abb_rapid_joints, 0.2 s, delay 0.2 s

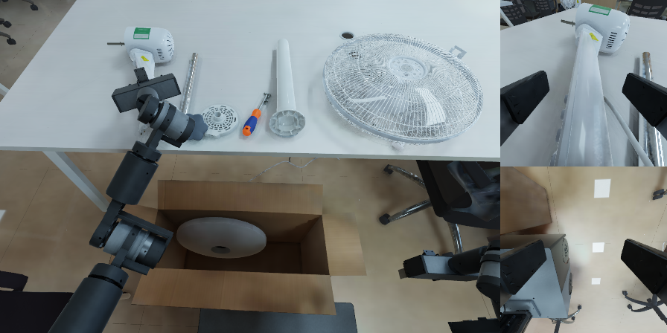R joints 134 -68 62 115 56 -136 -125, 288 -410 527, -2 0 -100, -2 -100 0, 86. L joints -162 -97 120 -49 19 76 -51, 755 416 823, 79 39 -48, 44 -90 0, 86. Camera 179 80 1331, 51 3 -86, 4 -100 -1
T_ROB_R: MoveAbsJ [133.7,-68.1,61.6,115.0,55.7,-136.0,-124.7], vmax, fine, tool0;
T_ROB_R: g_MoveTo 86.0;
T_ROB_L: MoveAbsJ [-162.0,-96.8,120.1,-48.6,19.2,76.3,-50.6], vmax, fine, tool0;
T_ROB_L: g_MoveTo 86.0;

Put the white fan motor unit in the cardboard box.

T_ROB_L: MoveAbsJ [-161.8,-96.5,120.3,-47.1,19.2,74.6,-51.1], vmax, fine, tool0;
